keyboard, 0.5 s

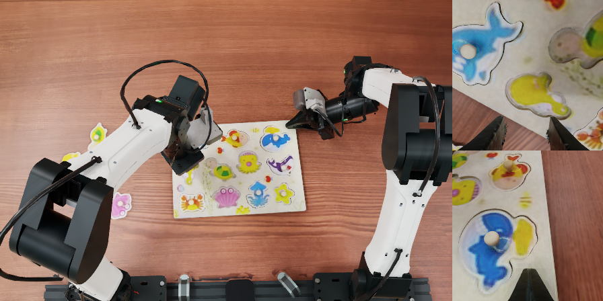R 146 859 363, -83 55 -7, -4 8 100, 0. L -103 824 269, 4 100 4, 59 1 -80, 32. Camera 880, -1 94 33, 100 1 0

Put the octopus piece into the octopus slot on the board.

L> a58 w17 i1 j2 x1
